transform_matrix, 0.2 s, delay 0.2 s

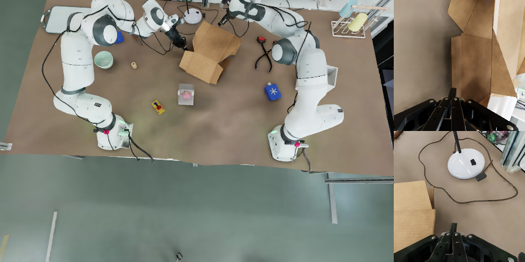R 745 -107 84, 12 50 -86, 89 -43 -13, 0. L 546 111 52, -31 -62 -72, -30 -65 70, 0. Camera -317 -10 1201, 26 1 -97, 6 -100 1
right matrix: 0.439 0.891 0.117 0.745 0.750 -0.435 0.499 -0.107 0.495 -0.131 -0.859 0.084; gripper: 0.000
left matrix: 0.904 -0.298 -0.307 0.546 -0.428 -0.654 -0.624 0.111 -0.015 0.695 -0.719 0.052; gripper: 0.000

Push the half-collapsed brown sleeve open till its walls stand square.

right matrix: 0.420 0.898 0.133 0.748 0.742 -0.424 0.519 -0.099 0.523 -0.119 -0.844 0.077
left matrix: 0.905 -0.300 -0.300 0.550 -0.424 -0.636 -0.644 0.106 0.003 0.711 -0.704 0.053
